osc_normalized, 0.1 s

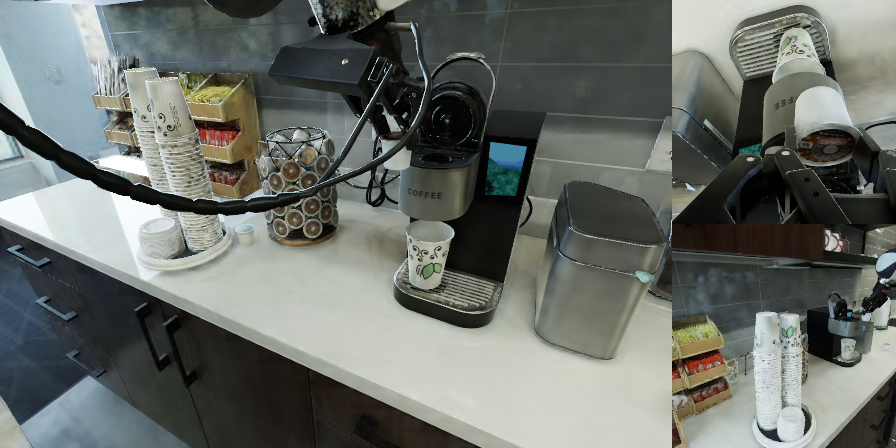R 626 -307 350, 48 -9 -87, 20 98 1, 45. Camera 178 -533 478, 70 53 -47, 59 -81 -3

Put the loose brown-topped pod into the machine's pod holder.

[0.043, -0.006, 0.012, -0.002, -0.004, 0.009, 0.22]
